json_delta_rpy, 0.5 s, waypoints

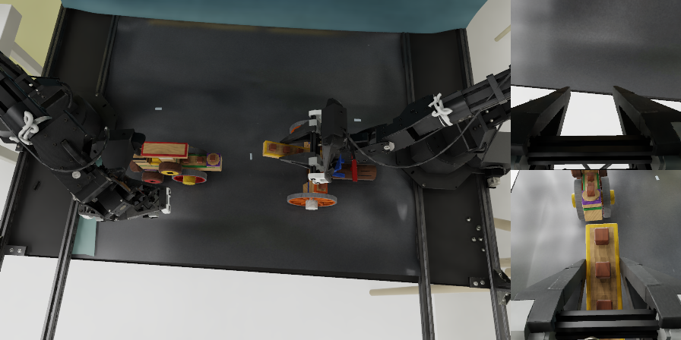R -70 -69 150, -2 90 -44, 100 1 -2, 31. L -222 217 163, 0 -1 -100, 13 -99 1, 40. Camera -307 -14 811, 27 1 -96, 7 -100 1

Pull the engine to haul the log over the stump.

{"right": {"position": {"x": -2.4, "y": -9.2, "z": 6.4}, "rotation": {"roll": 6.1, "pitch": -1.2, "yaw": 0.9}, "grip": 0.00}, "left": {"position": {"x": -0.5, "y": -0.1, "z": 0.1}, "rotation": {"roll": 0.1, "pitch": 0.1, "yaw": -0.2}, "grip": 0.59}}
